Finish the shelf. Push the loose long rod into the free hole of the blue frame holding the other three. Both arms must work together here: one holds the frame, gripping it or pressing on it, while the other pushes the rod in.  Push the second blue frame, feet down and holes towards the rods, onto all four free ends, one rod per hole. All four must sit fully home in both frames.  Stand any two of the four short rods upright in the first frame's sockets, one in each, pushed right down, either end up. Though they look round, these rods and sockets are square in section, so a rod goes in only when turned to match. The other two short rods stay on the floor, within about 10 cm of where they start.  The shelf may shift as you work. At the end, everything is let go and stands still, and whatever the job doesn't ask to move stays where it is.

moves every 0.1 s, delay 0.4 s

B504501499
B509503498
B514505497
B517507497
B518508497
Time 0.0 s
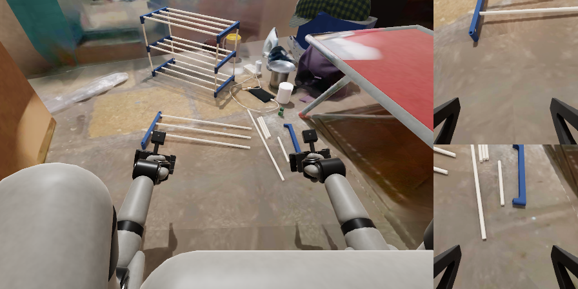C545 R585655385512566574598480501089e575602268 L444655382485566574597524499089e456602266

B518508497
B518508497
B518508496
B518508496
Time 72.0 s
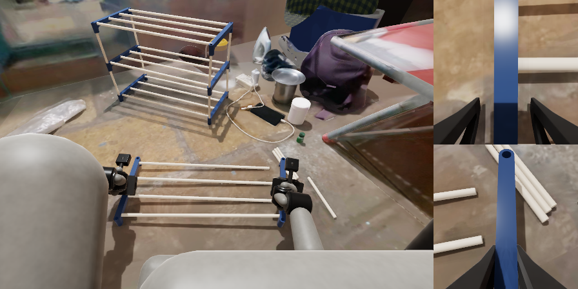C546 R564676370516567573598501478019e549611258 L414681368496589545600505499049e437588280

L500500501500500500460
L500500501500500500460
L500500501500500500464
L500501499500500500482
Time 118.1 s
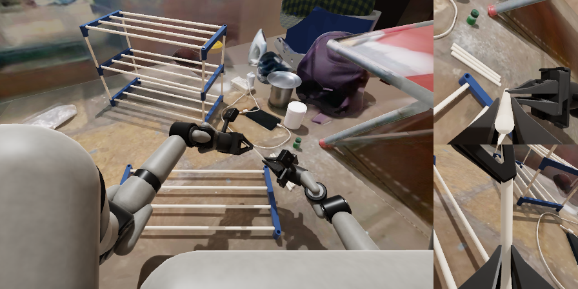C546 R542641374429521567558462572008e579603257 L531629377585546525550441436010e453586290

L498502501 B518491497
L498502501 B513493498
L498502501 B508495499
L498502501 B504497499
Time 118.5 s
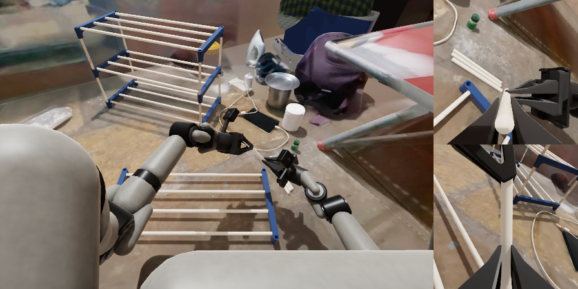C546 R541643369429521568558462572008e577606252 L530631373585546524550441436010e452589286

L498502501
L498502501
L498502501
L498502501
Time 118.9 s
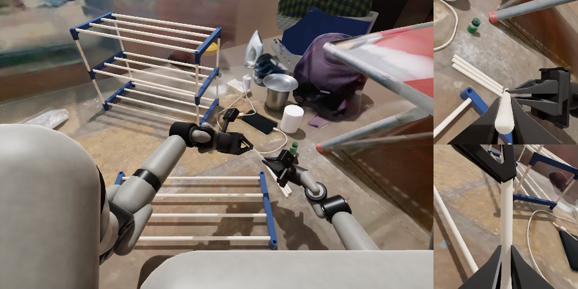C546 R541642371429521567557462573008e579604255 L530630375585546525551441437010e453587287

R500500500500500500527 L498502501
R500501500500500500527 L498502501
R501502500500501500521 L498502501
R505509501498502499500 L500501499
R506508501497502500500
R506508501497502500500
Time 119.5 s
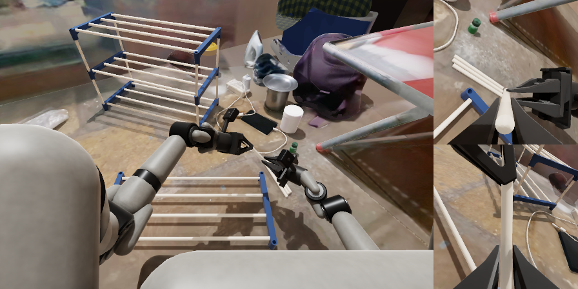C546 R540641371428519566556461573021e579604255 L529630375585547526551442437010e453587287

R506509501497502499500
R507509500498502499500
R508508499498502499500
R510508498497503500500 L491494508
R512508496497503500500 L482488516
R514509495497502500500 L459485521500497504491
R516510495497502499500 L443488520499494509491
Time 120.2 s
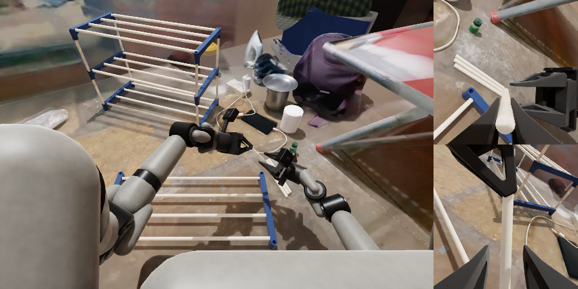C546 R539639371427518566556460573033e579604255 L529630375584547526552442437010e453587287

R515508495497503499500 L433497511497490513491
R513507495497503499500 L431502505496489516491
R514508495497502500500 L430504502496489516491
R516509495496502499500 L429506501495489516491
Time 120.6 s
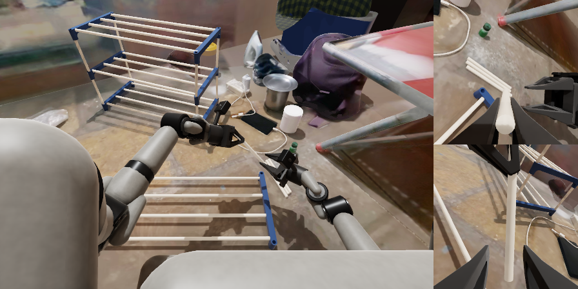C546 R540639369427518566556460573033e580604253 L519627380582550528555444438010e450584289

R513508495496502500500 L429504502496488516491
R510507495496502501500 L431504501496489516491
R508508495494501501500 L432503501496489516491
R507508495493500501500 L429503502495488517491
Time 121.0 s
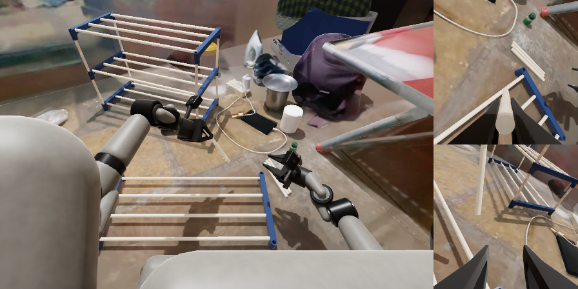C546 R542638367427518566556460573033e581604251 L492627383564568536575455451010e440579287

R504506495492500503500 L428502504496488517491
R502505494491499504500 L427502503496488517491
R498505493490498504500 L428502502496488517491
R496505494489497504500 L427501503496488517491
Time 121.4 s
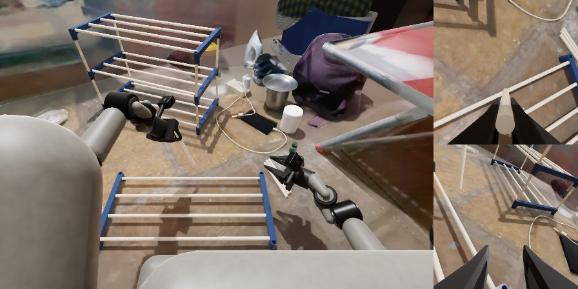C546 R543637365425518564555463575033e583604248 L465629383542582540589471466010e434575285

R493504494488497505500 L428501503496488516491
R490504493487496506500 L429500503496488516491
R490503493488496506500 L445504504497491514491
R492504494489496505500 L462508505499494510491
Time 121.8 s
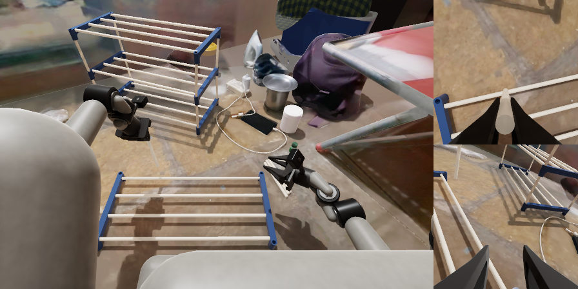C546 R540635362421518559553473580033e584603247 L436630384515591539598491483010e431569287

R495503497491497504500 L486513505500498504491
R497503498492498503500 L498517503
R499505499493500502500 L505514503
R501507499494500501500 L505509502
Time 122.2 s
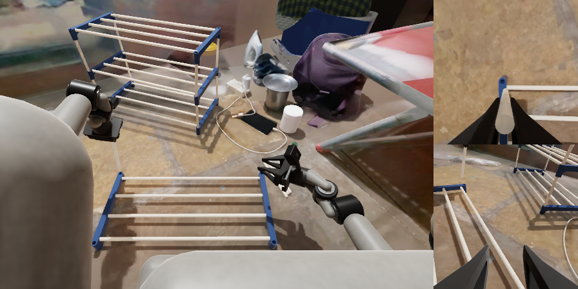C546 R535633359415518550549489587033e585603247 L409632383488593534599513499010e433563292

R503508500496501500500 L502503502
R504509501497501499500 L501502501
R505509501497501499500 L501502501
R505509501497502499500 L501502501
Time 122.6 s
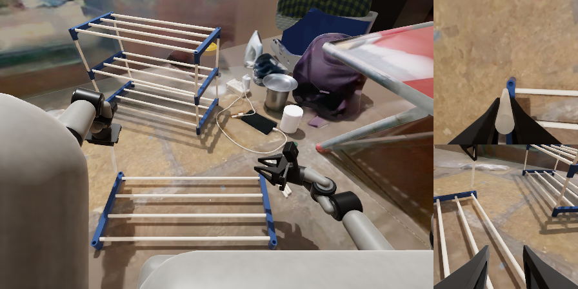C546 R532631358413517545545497589033e586603248 L406637384486593533599515501010e436562295

R505508502497502499500 L502501501
R506509502497502499500 L501500502
R505509501497501499500
R506510501497502499500 L501500502
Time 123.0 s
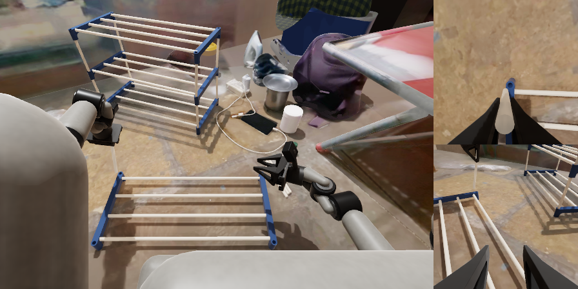C546 R531631358412517545545497589033e586603248 L406638384486593533599515500010e436562295

R506509502497502499500 L502500502
R506509502497502499500 L502500502
R505509501497502499500
R506509501497502499500
R506509501497502499500
R506509502497502499500 L502502502
R506509502497502499500 L502504503
R506509502497502499500 L502509503
R506509501497502499500 L503511504
R506510501497502499500 L503509503
R504507501 L503506503
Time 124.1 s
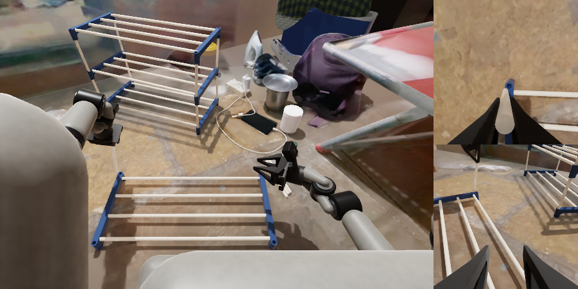C546 R531631358412517545545497589033e586603248 L407638385486593533599515500010e437562296

R504507501 L502504503
R505507502 L503503502
R505507502 L505502503
R505507501 L506502504
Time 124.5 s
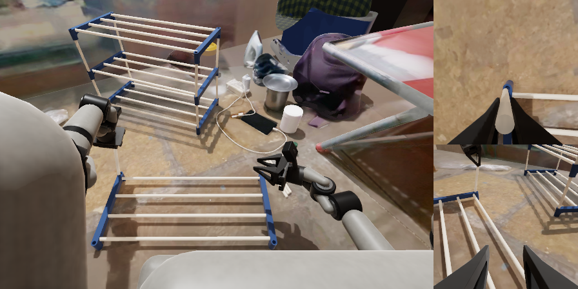C546 R531631358412517545545498589033e586603248 L407642385486593533599515500010e441561299

R505507501 L505500504
R504507501 L507499505
R504507501 L506499504
R505507501 L505500503
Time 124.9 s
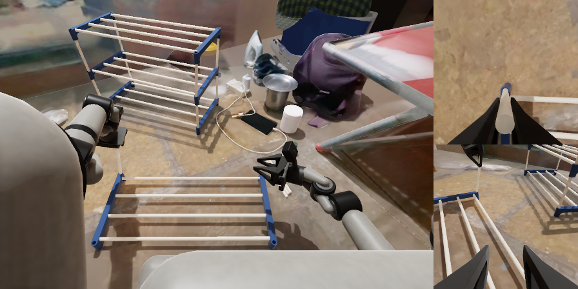C546 R531631358412517545545498589033e586603248 L408643386486593533599515500010e443561300

R505507502 L502502501
R505507502 L501504500
R503506501 L500505499
R503505501 L500506499
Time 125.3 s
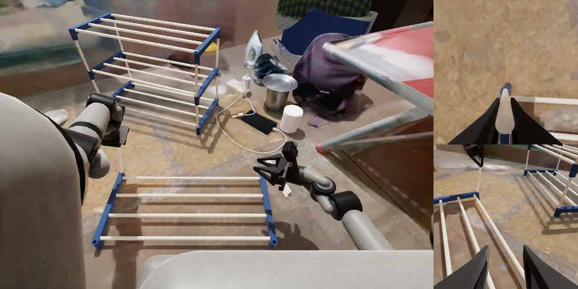C546 R531631358412517545545498589033e586603248 L409642387485593533599516500010e444560302

R503505501 L500505500
R503505501 L501504499
R503505501 L502503499
R502504501 L500502499
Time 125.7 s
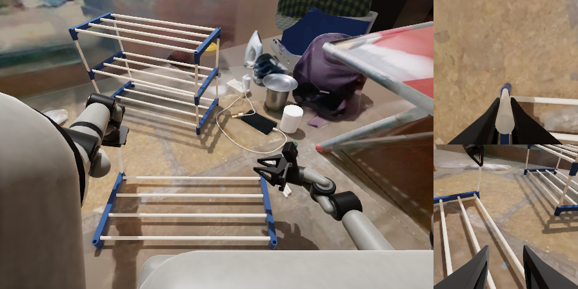C546 R531632358412518545545498589033e586603248 L409643387486593533599515500010e445560302

R502503501
R501502501
R501501500 L500502499
L501502499
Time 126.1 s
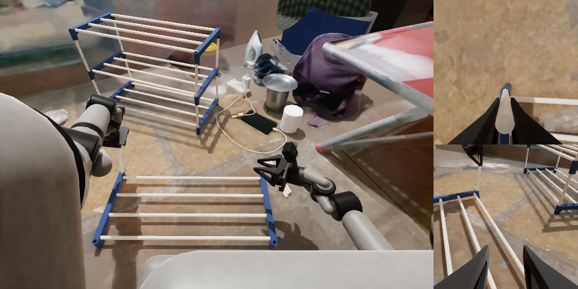C546 R531633358413518545546499589033e586603248 L409643387486593534599515500010e445560302

hold
L499501499
L498501498
L497501497501500499491
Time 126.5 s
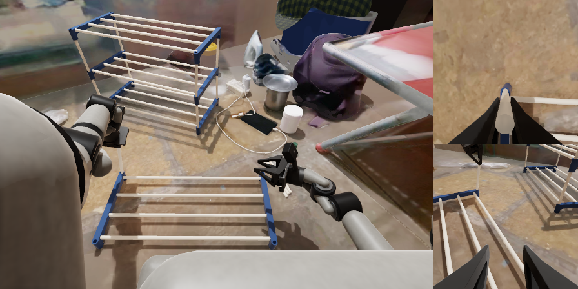C546 R532633358413519545546499589033e586603248 L409643387486593534599515500010e445560302

L495500496503500498491
L492503493
L490505490501499499491
L494504492
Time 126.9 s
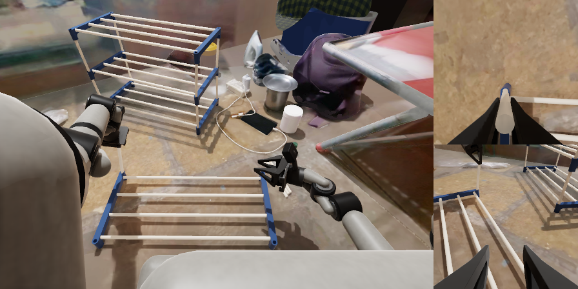C546 R532633358413519545546500589033e586603248 L410643388487593535599514500010e444560301

L493506490501500499491
L493505491501500498491
L493506491501500498491
L494506491501499498491
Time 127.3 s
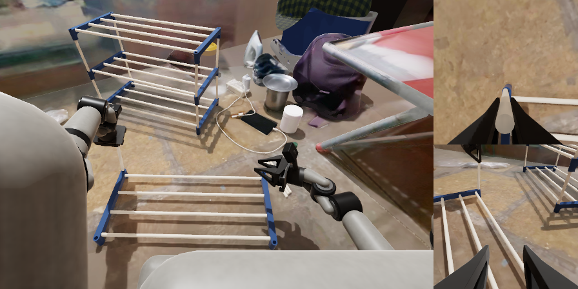C546 R532633358413519545546499589033e586603248 L408641388490591540599511500010e439563297

L494508491501499498491
L495509490501500498491
L495509491502500497491
L494510489502499497491
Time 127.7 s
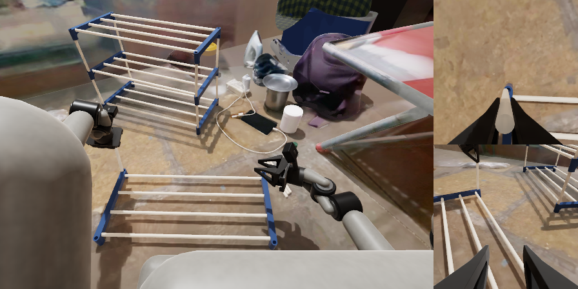C546 R532633358413519545546499589033e586603248 L407641386492590542600509500010e435565293

L495510490502499497491
L496512490501500498491
L496512491501500498491
L497513491
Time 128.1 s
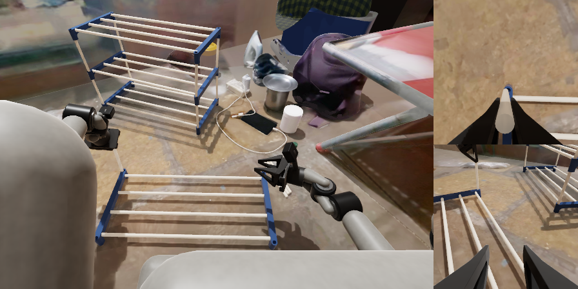C546 R532633358413519545546499589033e586603248 L406641385495589546600506499010e432567289

L498515490500499498491
L499515490
L499515490
L499515490499500499491
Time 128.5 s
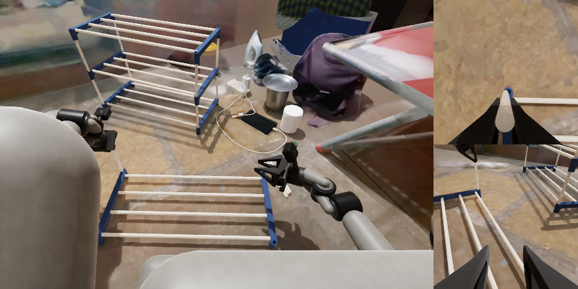C546 R532633358413519545546499589033e586603248 L405641385498587550600503500010e429568286

L500516490
L499516489
L500515489497499500491
L500515489497499500491
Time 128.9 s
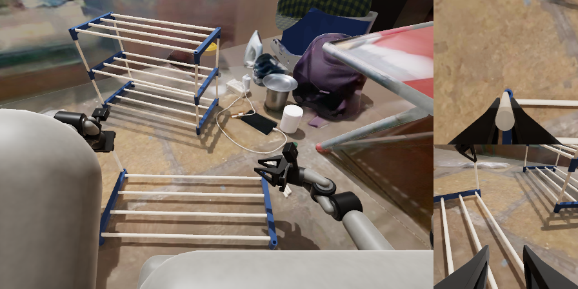C546 R532633358413519545546499589033e586603248 L404641385499586552600501500010e429569285

L500516489497500499491
L499516489497500499491
L500515489497499499491
L501516489497499499491
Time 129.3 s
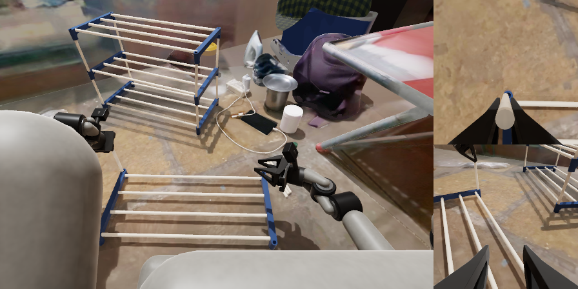C546 R532633358413519545546499589033e586603248 L404641385499585553600501500010e428569284

L500515489497499500491
L500516489496499500491
L500516489496499500491
L501515490497499499491
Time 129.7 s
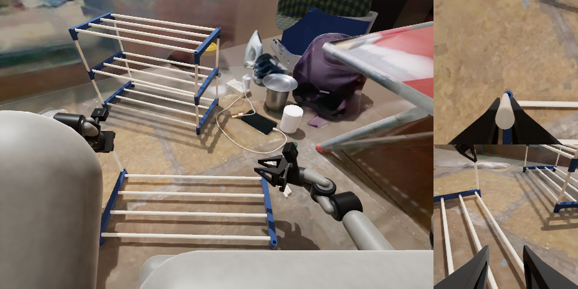C546 R532633358413519545546499589033e586603248 L404641385500585553600501499010e428569284

L501515489497500499491
L501515489497500499491
L500515489497499500491
L501515489497499500491
L500515489497500500491
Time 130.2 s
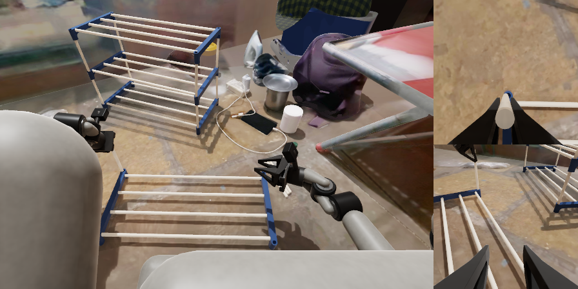C546 R532633358413519545546499589033e586603248 L404641385499585553600501500010e428569284

L499515489497500500491
L500515489497499499491
L500513489496499499491
L499510490496499500491
L499504492497499500491
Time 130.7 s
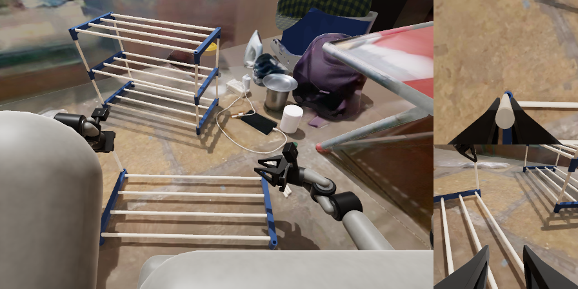C546 R532633358413519545546499589033e586603248 L404641385499585553600501499010e428570284

L500499494497500500491
L499494496
L499489500
L500488502
L500486503
L502490504498500502491
L504495503496500504491
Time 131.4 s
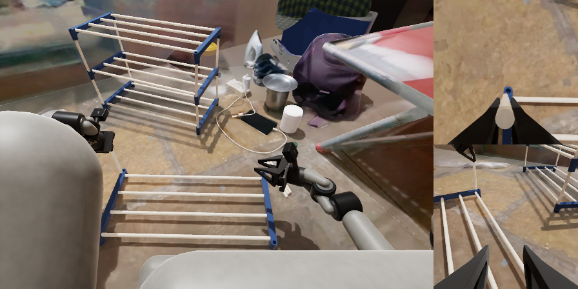C546 R532633358413519545546499589033e586603248 L404641383499586551600501500010e428569284

L507500504495500505491
L508503503495501505491
L506503503496501505491
L505501503496501506491
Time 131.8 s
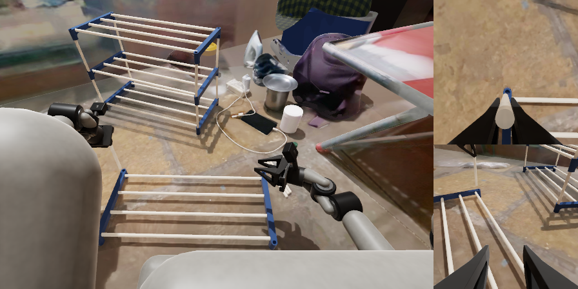C546 R532633358413519545546499589033e586603248 L405636385499587550600502500010e428567285

L504501502496500505491
L505501502497500503491
L502501500498500502491
L500502498498500502491
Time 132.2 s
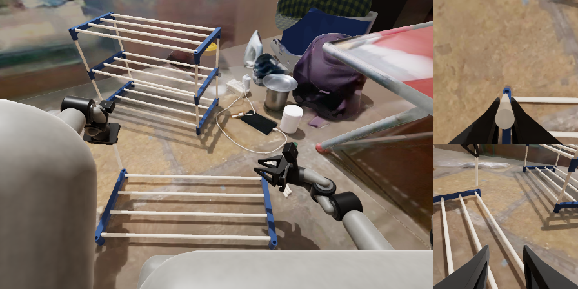C546 R532633358413519545546499589033e586603248 L407636387493589545600508498010e431565289

L499503497
L499503498
L499502498
L499502498
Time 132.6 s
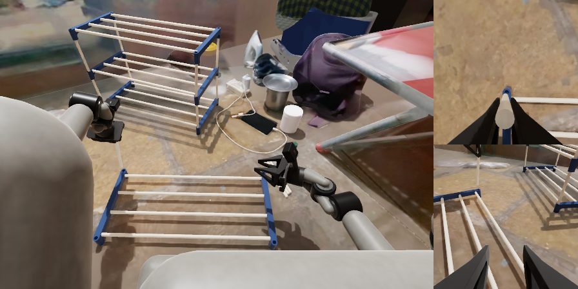C546 R532633358413519545546499589033e586603248 L409636388491590543599512497010e433564292

L500502498
L500502498
L500502498
L500502498
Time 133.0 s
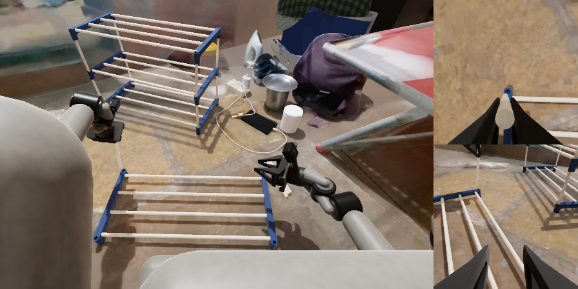C546 R532633358413519545546499589033e586603248 L409636388490590543599512498010e434564292

L500502498
L499502498
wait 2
L499503500
L499506500
L500510502
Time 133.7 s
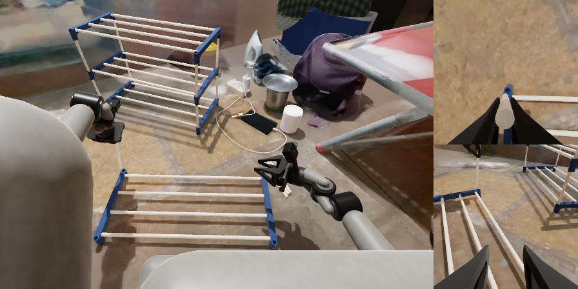C546 R532633358413519545546499589033e586603248 L409636388490590542599513497010e434564293

L501513503
L502512504
L502509504
L502505504
L502505504
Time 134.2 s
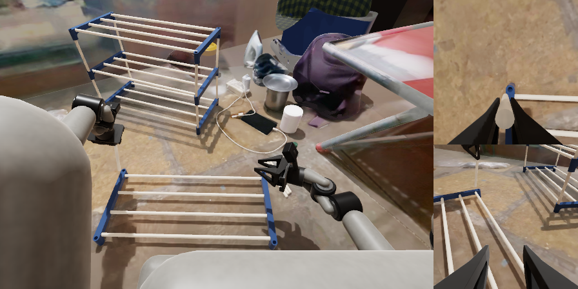C546 R532633358413519545546499589033e586603248 L408639387488591541599514498010e435564294

L504504504
L506503504
L507501505
L508501506
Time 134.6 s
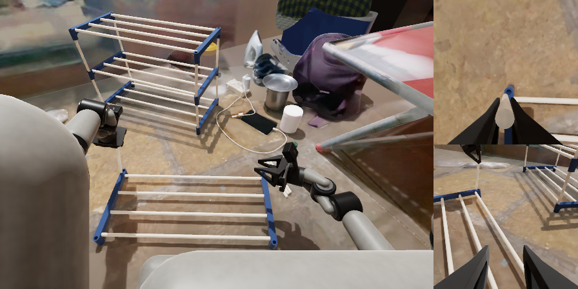C546 R532633358413519545546499589033e586603248 L408642388488591541599514497010e438564296

L507501505
L506501505
L502503502
L500506500
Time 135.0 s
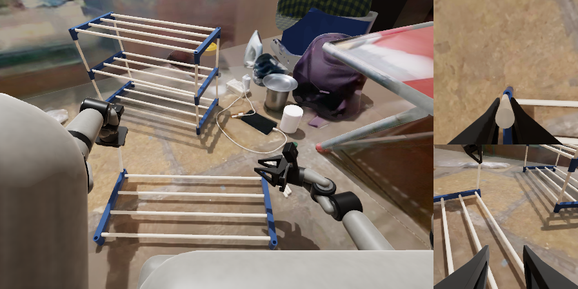C546 R532633358413519545546499589033e586603248 L409642389488591541599515497010e439563297

L499505500
L499504499
L499503500
L499504500
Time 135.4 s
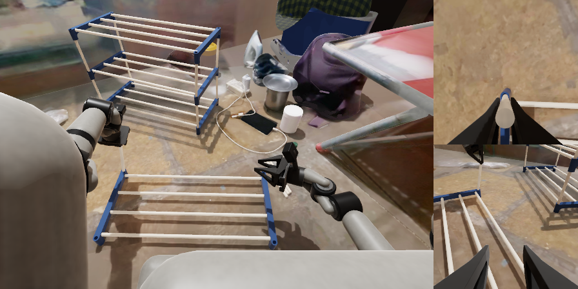C546 R532633358413519545546499589033e586603248 L410642390488590541599514497010e440563298

L500502501
hold
hold
hold
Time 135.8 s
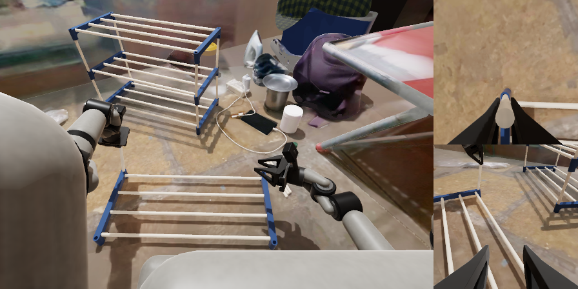C546 R532633358413519545546499589033e586603248 L410643390488590541599514497010e441563298

hold
L500502500
L499503499
L498505498501500499491
L496505498502500499491
L495504497503500498491
L495504496503500498491
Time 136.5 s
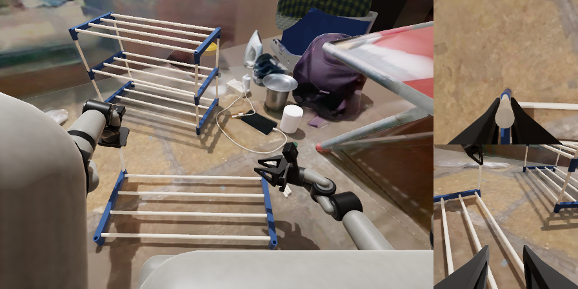C546 R532633358413519545546499589033e586603248 L410644389489590541599514497010e440563298

L495504495503500498491
L495504495503500498491
L494503495503500498491
L494503495503500498491
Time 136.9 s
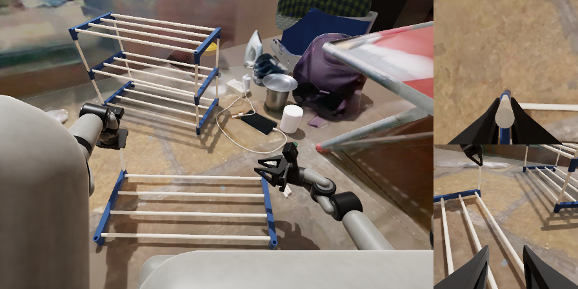C546 R532633358413519545546499589033e586603248 L409645389491589544599511497010e439565296

L494503495503500498491
L494503495503499498491
L494502495503499498491
L495502495503500498491
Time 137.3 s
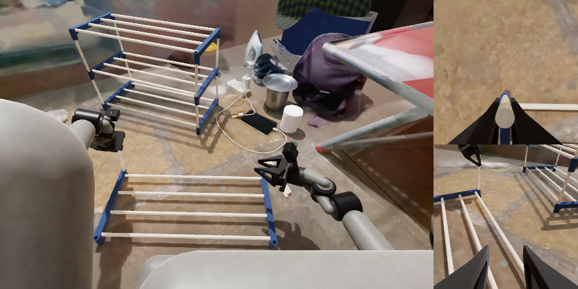C546 R532633358413519545546499589033e586603248 L408645388494588548600508497010e435568291

L495502495503500498491
L494502495503499498491
L495502495503499498491
L496502496503500498491
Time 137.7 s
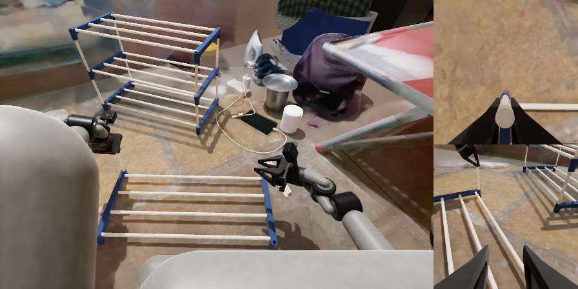C546 R532633358413519545546499589033e586603248 L407646386497586551600505497010e432570287

L497502496503500498491
L497502497
L498502498
L499501499501500499491
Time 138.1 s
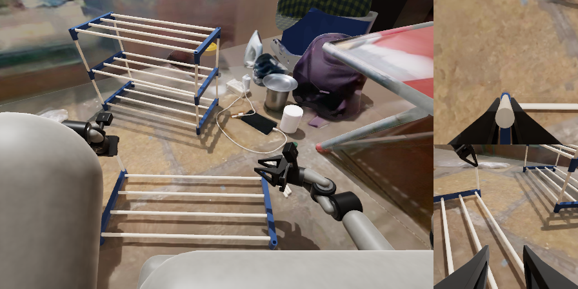C546 R532633358413519545546499589033e586603248 L406646385500584555600502498010e430572284

hold
hold
hold
hold
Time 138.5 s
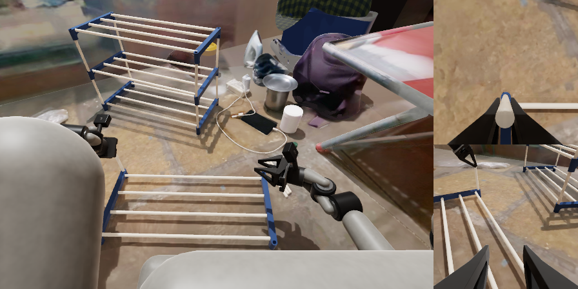C546 R532633358413519545546499589033e586603248 L405646384501582557600501498010e428573282

R500501500500500500505 L500500500501500500540
R500501500500500500505 L499501500500500500540
L499501500500500500540
L499501500500500500534
L500501500500500501521
